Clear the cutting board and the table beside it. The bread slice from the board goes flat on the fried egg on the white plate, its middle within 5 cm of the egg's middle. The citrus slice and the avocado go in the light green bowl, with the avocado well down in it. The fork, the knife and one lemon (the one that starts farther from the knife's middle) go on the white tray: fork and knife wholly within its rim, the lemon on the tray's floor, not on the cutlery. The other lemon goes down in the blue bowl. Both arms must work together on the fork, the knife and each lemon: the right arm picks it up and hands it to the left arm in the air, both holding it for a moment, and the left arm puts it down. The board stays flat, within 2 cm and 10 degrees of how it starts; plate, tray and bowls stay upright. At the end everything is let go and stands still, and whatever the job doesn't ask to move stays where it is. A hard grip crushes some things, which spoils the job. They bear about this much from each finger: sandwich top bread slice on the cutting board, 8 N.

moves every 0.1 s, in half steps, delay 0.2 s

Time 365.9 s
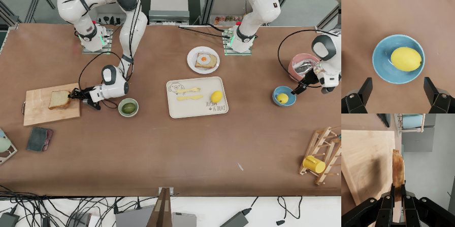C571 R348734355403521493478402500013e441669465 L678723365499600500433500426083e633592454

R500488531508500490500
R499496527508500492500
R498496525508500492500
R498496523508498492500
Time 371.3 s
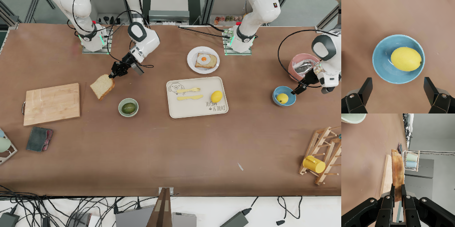C571 R411720380425529440478404480013e420651521 L678723365499600500433500426083e633592454

R580498543502478493500
R580498545503478495500
R577498541503480495500e468460513
R580498543503478495500e470460512
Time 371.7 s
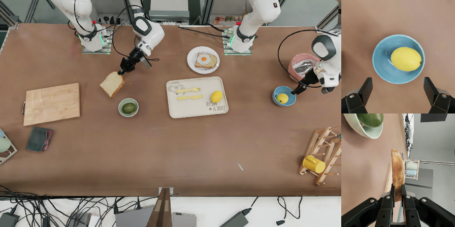C571 R424720386433530432480405477013e415650526 L678723365499600500433500426083e633592454

R580500545502478493500
R576504544504478493500
R578504545504478493500
R583506546505476495500
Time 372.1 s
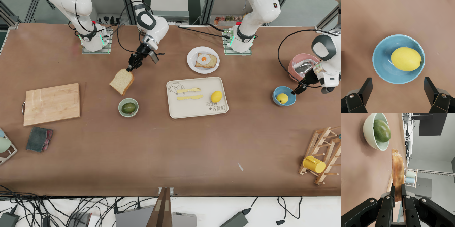C571 R436719391442530424483405475013e411649529 L678723365499600500433500426083e633592454

R580506543503476495500
R582506544505476495500
R584506544505476495500
R579504541503476495500
